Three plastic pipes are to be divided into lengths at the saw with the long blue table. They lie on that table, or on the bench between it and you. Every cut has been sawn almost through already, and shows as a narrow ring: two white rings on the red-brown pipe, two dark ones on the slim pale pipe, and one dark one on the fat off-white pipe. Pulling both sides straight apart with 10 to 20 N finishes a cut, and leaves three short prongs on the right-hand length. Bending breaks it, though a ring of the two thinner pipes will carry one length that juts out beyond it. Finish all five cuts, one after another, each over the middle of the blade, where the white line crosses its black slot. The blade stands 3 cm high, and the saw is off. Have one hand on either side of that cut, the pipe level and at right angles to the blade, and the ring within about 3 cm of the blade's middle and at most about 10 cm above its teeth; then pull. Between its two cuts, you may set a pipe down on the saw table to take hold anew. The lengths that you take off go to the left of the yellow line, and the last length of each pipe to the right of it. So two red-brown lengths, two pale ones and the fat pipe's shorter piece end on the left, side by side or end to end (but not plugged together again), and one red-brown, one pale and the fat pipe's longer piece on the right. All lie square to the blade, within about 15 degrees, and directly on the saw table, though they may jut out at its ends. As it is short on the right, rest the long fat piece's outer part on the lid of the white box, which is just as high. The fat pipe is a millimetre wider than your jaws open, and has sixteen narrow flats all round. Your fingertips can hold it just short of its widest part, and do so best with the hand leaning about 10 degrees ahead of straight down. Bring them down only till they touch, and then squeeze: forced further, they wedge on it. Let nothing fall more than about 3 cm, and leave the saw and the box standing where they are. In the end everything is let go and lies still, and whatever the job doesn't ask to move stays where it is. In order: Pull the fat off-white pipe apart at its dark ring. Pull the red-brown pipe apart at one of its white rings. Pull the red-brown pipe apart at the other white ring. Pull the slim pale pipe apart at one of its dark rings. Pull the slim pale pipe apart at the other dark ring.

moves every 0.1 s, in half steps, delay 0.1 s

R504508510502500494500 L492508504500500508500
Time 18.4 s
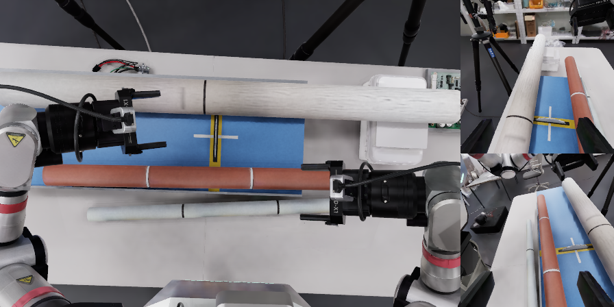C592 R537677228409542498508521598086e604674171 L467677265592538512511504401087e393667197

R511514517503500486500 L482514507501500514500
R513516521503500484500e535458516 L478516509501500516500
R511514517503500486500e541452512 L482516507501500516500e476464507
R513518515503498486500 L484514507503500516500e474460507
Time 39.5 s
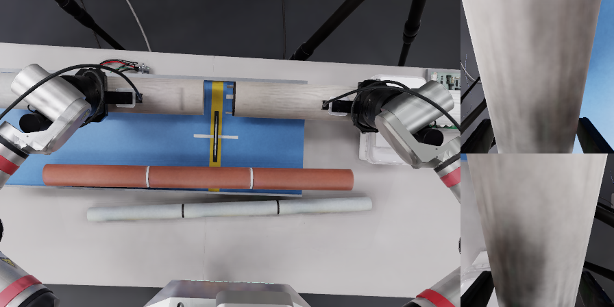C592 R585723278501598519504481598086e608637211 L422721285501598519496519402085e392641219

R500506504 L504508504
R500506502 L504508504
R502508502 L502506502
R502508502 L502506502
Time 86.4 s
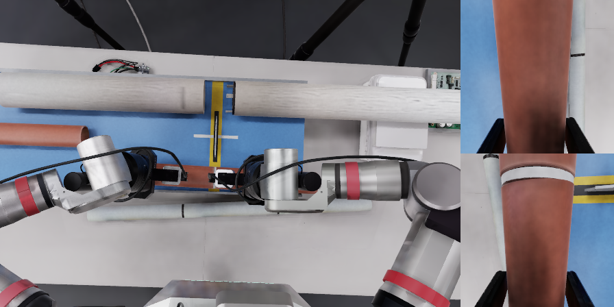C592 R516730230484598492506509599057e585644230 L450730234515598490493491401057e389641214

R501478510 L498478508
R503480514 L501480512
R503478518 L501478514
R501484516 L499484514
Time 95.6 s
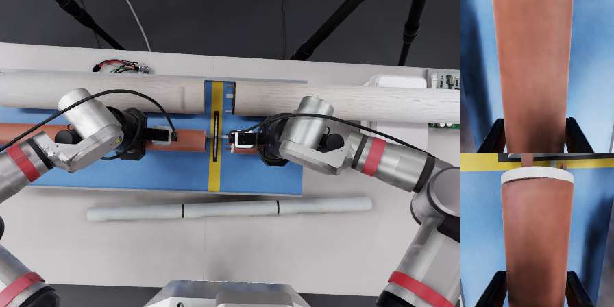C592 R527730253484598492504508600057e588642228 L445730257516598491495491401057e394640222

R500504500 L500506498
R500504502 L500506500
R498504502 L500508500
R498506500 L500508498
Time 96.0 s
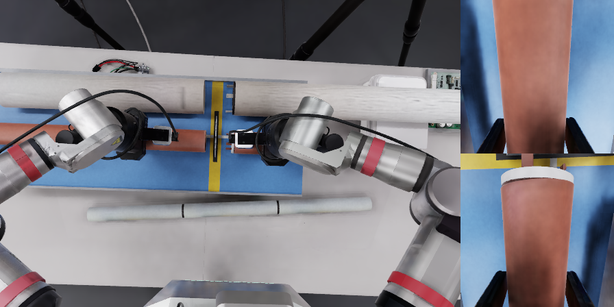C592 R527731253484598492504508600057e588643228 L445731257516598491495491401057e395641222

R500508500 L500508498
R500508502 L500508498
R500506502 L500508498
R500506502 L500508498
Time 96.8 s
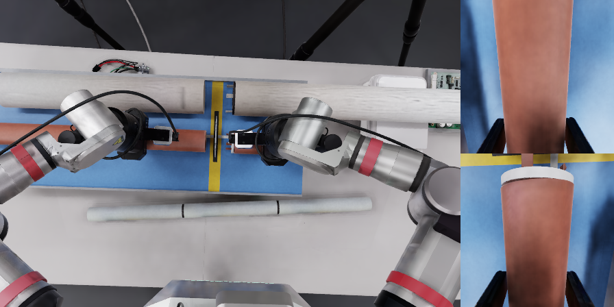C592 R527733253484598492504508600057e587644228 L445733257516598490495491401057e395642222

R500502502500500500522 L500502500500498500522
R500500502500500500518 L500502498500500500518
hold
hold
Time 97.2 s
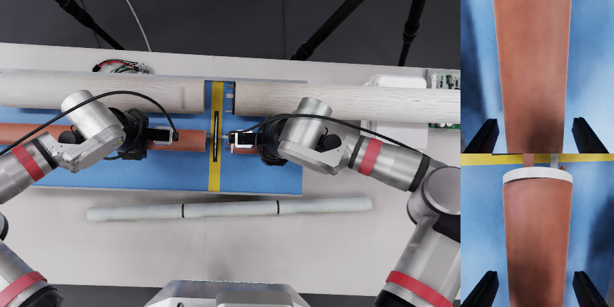C592 R527734253484598492504508600077e587644228 L445734257516598491496491400077e395642222

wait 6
R500488500 L500488500
R500476500 L500476500
R500470502 L500470504
R500474502 L500472504
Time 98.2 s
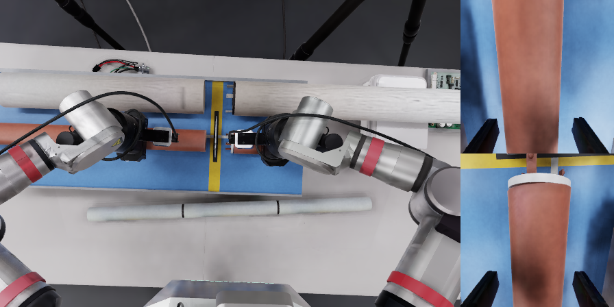C592 R527730253484598492504509600077e588642228 L445730256516598490495491401077e394640222

R500474500 L500472500
R500472496 L500470498
R500470496 L500470500
R500478498 L500478500
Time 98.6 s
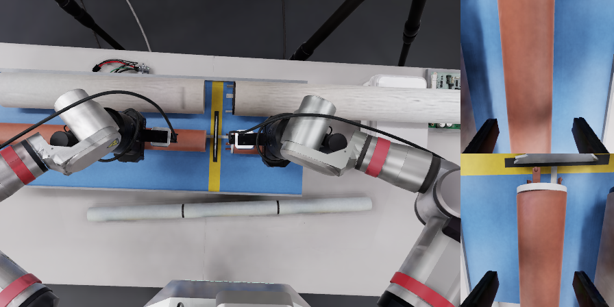C592 R527725252484598492504509600077e589639228 L445725256516598490495491401077e393637221

R502482492 L500480492
R503482484 L499480484
R501484486 L497484488
R501492484 L497490484
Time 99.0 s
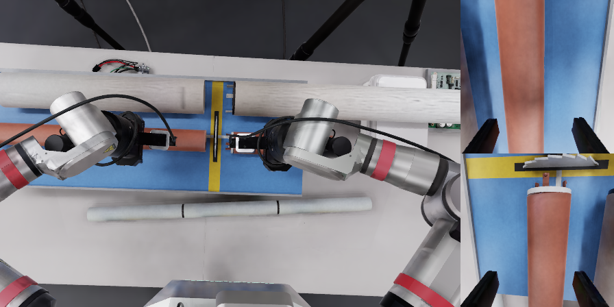C592 R527721250484598492504509600077e591637228 L445722253516598491495491400077e391635219

R503496478 L497494476
R503498476 L497498472
R505502474 L497502472
R505504472 L497504472
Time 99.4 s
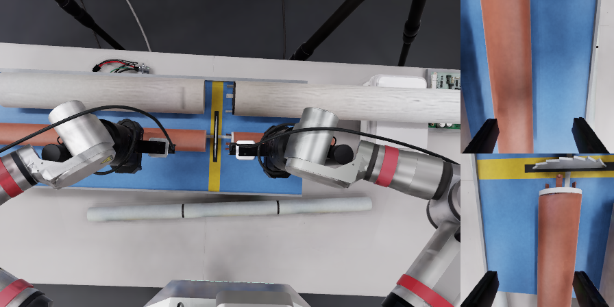C592 R527720245484598492504508600077e593636226 L445721248516598491496492400077e389633217

R504506470 L496504470
R505506472 L494504470
R505506472e511512489 L494504470
R505506472e511514489 L497504472
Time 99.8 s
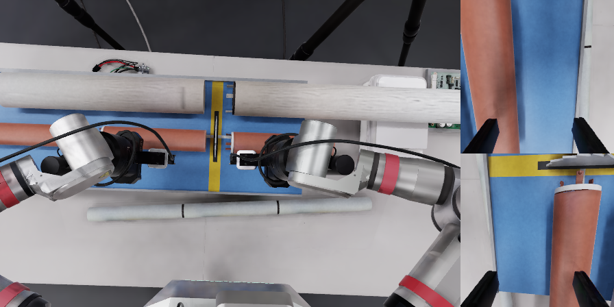C592 R528721240484598492504508600077e595637225 L444722242516598491496492400077e387632215

R503504474 L497504472
R503504474500500500483 L497504472500500502483
R503504472500500500483 L495504472500500502483
R504506470498502498490 L496504470500500500490
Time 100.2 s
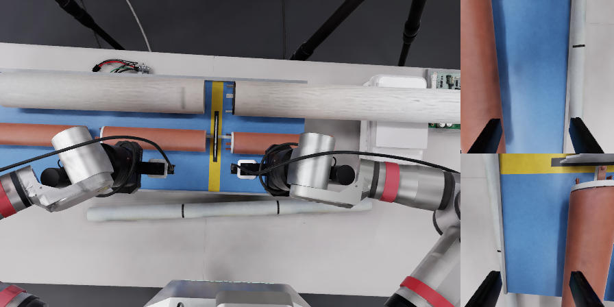C592 R528722234484598493504508600061e596638223 L444722237515598491495492400062e386631213

R504506470 L494504470
R504506468 L496504470
R504506468 L496504470
R504506468 L496504470
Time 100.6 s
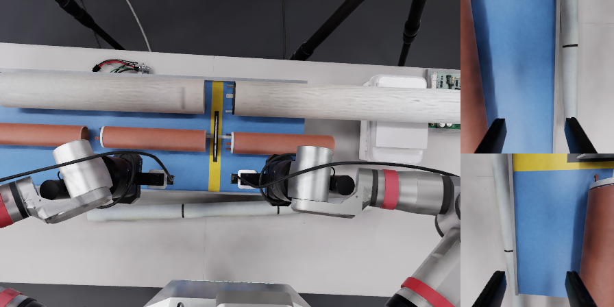C592 R528723229484598492504509600060e597639222 L443723231515598491496492400061e384630210

R505504472 L495504474
R505504472 L495504474
R507506472 L497504472
R506506470 L496504470
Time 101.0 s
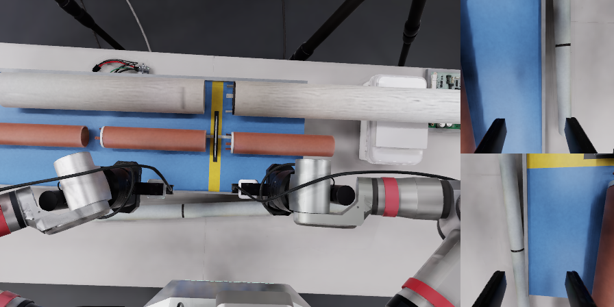C592 R529724223484598492504509600060e599640221 L443724225515598491496492400060e383629208

R504506470 L496504470
R504504468e509516486 L496504470
R504504468e511516485 L496504470
R502504470 L494504470
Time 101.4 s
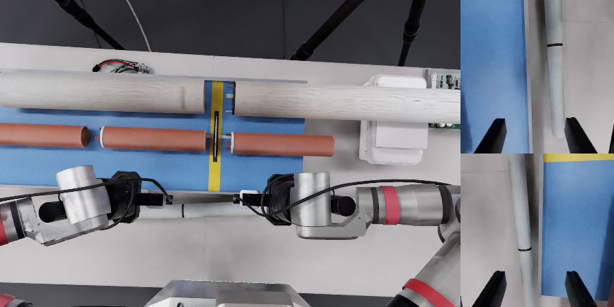C592 R530725217484598492504509600060e600642219 L442725220515598491496492400060e382628206

R503504474 L495502474
R505506474 L497504474
R505508474 L497506472e493508484
R505510472 L496508470e493508482
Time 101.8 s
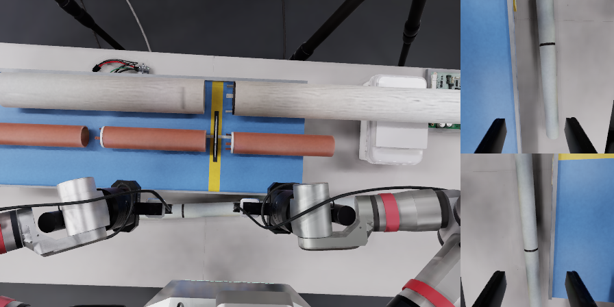C592 R530726212484598492504509600060e601644218 L442726214515598491495492400060e381628204

R502508470 L496506470
R502508470 L497506472
R501506480 L497504480
R501510482 L497510482
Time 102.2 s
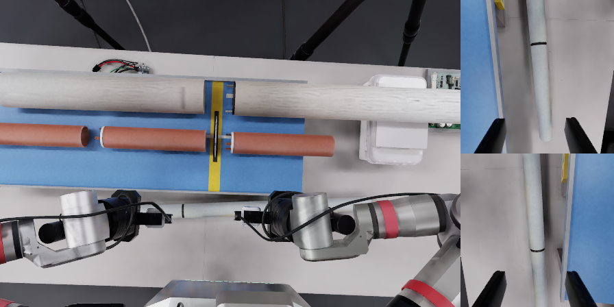C592 R530727208484598492505509600060e601647216 L442727209515598491495492400060e380630202

R501516478 L497516480
R503520472 L499518474
R503520474 L499516476
R501524480504498502500 L499520480502498500500
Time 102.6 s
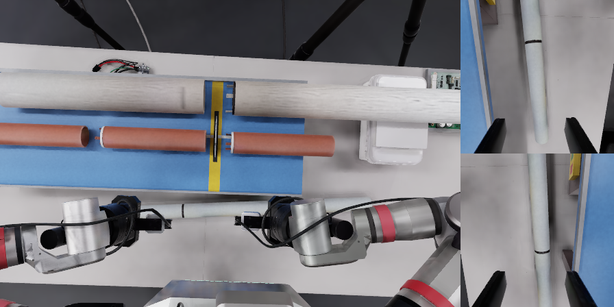C592 R531731204484598492505508600060e601650214 L441730205515599492496492400060e379632200

R501526486508498502500 L501526486506498498500
R501526486506498502500 L501526486506498498500
R501528486506498502500 L497526486506498500500
R501520490 L497518490
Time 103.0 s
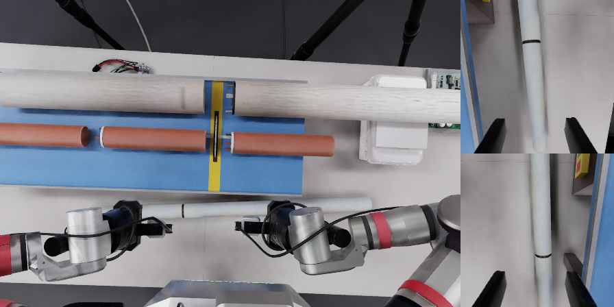C592 R531736202483599499502502600060e601654212 L441735203516599497497498400060e379635198

R500518492504500500500 L498520492504498500500
R500524496508498500500 L500526498508498500500
R502528492508498500500 L500530492508498500500
R502528492510498501500 L500530494510496499500
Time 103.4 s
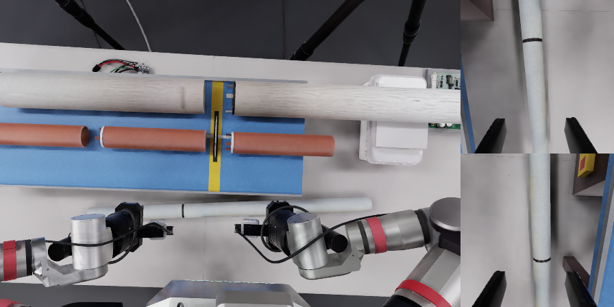C592 R530741202483598503501497600060e601658209 L441740202517599503498503400060e379639195

R502528492510498501500 L498530492510496499500
R502530492508498502500 L500530492508498498500
R500520494 L500522494
R502518496504500500500 L498522496506498500500e500522470
